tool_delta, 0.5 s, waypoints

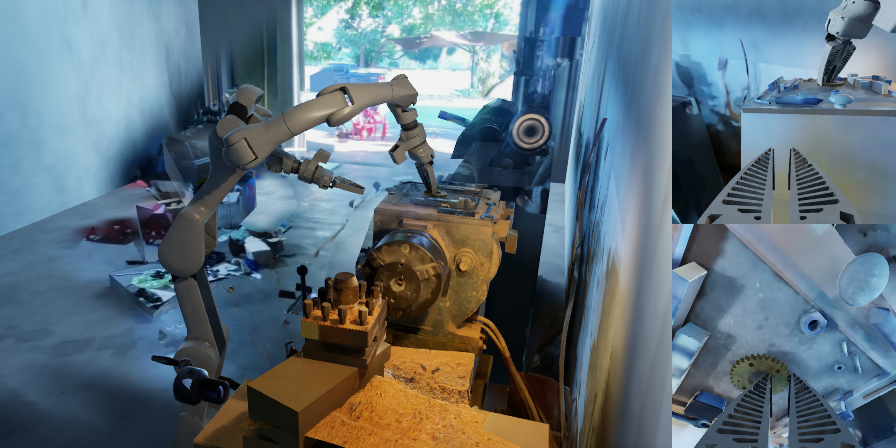R 330 584 1966, 37 92 16, -38 -1 93, 22. L 92 637 2118, 94 33 -10, -11 1 -99, 20. Base. Camera 905, 0 34 94, 100 0 0

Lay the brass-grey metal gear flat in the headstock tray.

R502500504501499500489 L500500500500500500499 B500500500
